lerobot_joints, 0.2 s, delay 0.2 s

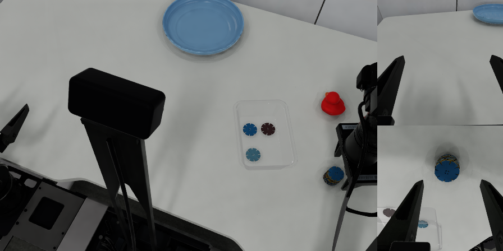R joints 8 102 -70 57 0 75, 254 -294 56, 1 0 -100, -92 -39 -1, 63. L joints 0 1 -1 0 -2 3, 123 325 116, 100 -3 -3, -3 -100 -6, 97. Camera -92 -132 690, 45 18 -87, 37 -93 0
{"right_j1.pos": 8.0, "right_j2.pos": 102.0, "right_j3.pos": -70.4, "right_j4.pos": 56.8, "right_j5.pos": 0.3, "right_j6.pos": 74.9, "right_grip.pos": 65, "left_j1.pos": -0.2, "left_j2.pos": 0.9, "left_j3.pos": -1.3, "left_j4.pos": 0.5, "left_j5.pos": -2.0, "left_j6.pos": 3.0, "left_grip.pos": 100}

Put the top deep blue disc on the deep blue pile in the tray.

{"right_j1.pos": 8.2, "right_j2.pos": 103.2, "right_j3.pos": -67.1, "right_j4.pos": 52.3, "right_j5.pos": 0.7, "right_j6.pos": 75.0, "right_grip.pos": 43, "left_j1.pos": -0.2, "left_j2.pos": 0.9, "left_j3.pos": -1.3, "left_j4.pos": 0.5, "left_j5.pos": -2.0, "left_j6.pos": 3.0, "left_grip.pos": 100}
